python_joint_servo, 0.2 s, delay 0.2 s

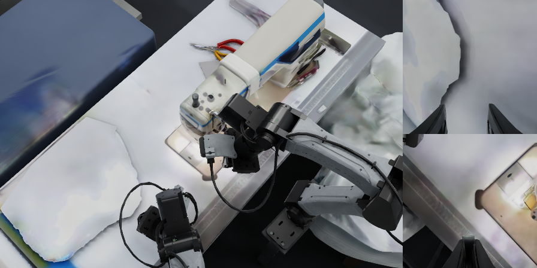R joints 12 60 57 -68 -14 -38, 199 -101 162, 25 29 -92, 79 -62 1, 9. L joints -29 61 27 -23 -23 49, 252 122 65, 63 10 -77, -72 -29 -63, 36. Camera -27 206 1128, 31 -30 -90, -70 -72 0
right.servo_j([0.203, 1.052, 0.991, -1.191, -0.241, -0.665])
right.gripper.move(0.009)
left.servo_j([-0.507, 1.057, 0.465, -0.404, -0.406, 0.856])
left.gripper.move(0.036)

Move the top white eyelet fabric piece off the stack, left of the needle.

right.servo_j([0.201, 1.054, 0.984, -1.196, -0.251, -0.674])
right.gripper.move(0.005)
left.servo_j([-0.589, 1.164, 0.341, -0.016, -0.499, 1.094])
left.gripper.move(0.032)
